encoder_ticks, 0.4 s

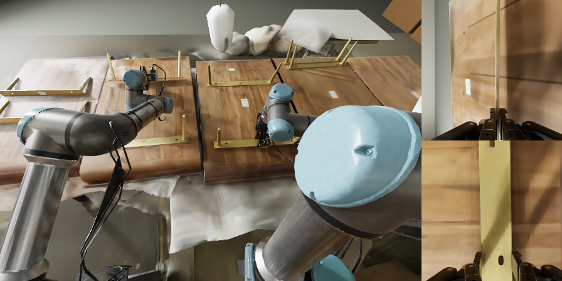R joints 76 -73 117 -134 -90 -103, 522 -313 156, 0 0 -100, -100 1 0, 41. L joints 75 -24 56 -172 -77 -100, 1002 249 165, 78 2 -62, -62 -2 -78, 6. Camera 79 -8 878, 54 -9 -84, -10 -99 4
2915,1217,3383,518,1024,875,41,2900,1778,2685,86,1172,906,6

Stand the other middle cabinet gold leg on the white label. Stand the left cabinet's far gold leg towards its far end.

2915,1227,3391,502,1024,872,31,2900,1794,2673,76,1174,903,0
